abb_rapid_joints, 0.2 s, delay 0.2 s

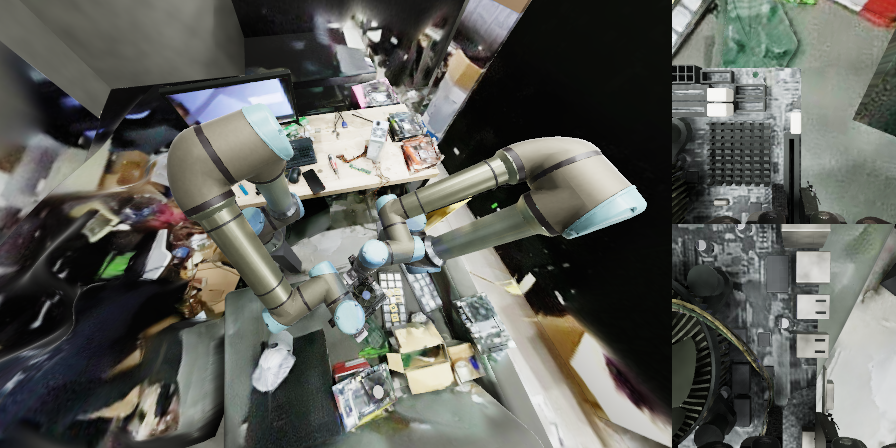R joints 190 -120 153 -126 -89 154, -176 -112 53, -3 4 -100, 80 60 0, 20. L joints -59 -81 122 -132 -90 -185, -326 -42 54, -1 1 -100, -59 80 1, 10. Camera -294 -4 874, 39 -2 -92, -2 -100 1
T_ROB_R: MoveAbsJ [189.6,-120.0,153.1,-125.7,-88.5,153.6], vmax, fine, tool0;
T_ROB_R: g_MoveTo 20.5;
T_ROB_L: MoveAbsJ [-59.0,-80.6,122.2,-132.1,-90.3,-184.6], vmax, fine, tool0;
T_ROB_L: g_MoveTo 9.8;

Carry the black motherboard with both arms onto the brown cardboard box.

T_ROB_R: MoveAbsJ [195.3,-118.7,154.2,-128.3,-88.7,159.4], vmax, fine, tool0;
T_ROB_R: g_MoveTo 0.4;
T_ROB_L: MoveAbsJ [-58.1,-76.1,118.4,-132.3,-90.0,-184.2], vmax, fine, tool0;
T_ROB_L: g_MoveTo 0.0;
